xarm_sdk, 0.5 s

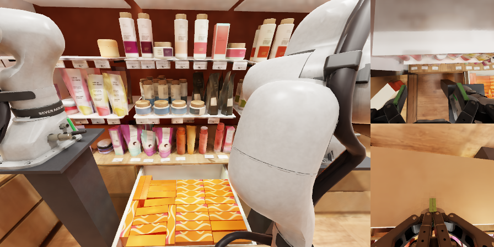R -271 -46 208, 57 11 -81, -18 98 0, 0. L 137 683 956, 49 -1 -87, 1 -100 2, 91. Camera -427 -3 851, 89 -3 -46, -2 -100 1
right.set_servo_cartesian([-270.7, -46.3, 207.6, 179.8, 35.6, -169.8])
right.set_gripper_position(5)
left.set_servo_cartesian([136.5, 682.9, 956.5, 178.7, -29.1, 1.5])
left.set_gripper_position(849)

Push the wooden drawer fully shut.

right.set_servo_cartesian([-210.7, -47.0, 206.2, 179.9, 35.2, -169.9])
right.set_gripper_position(2)
left.set_gripper_position(850)
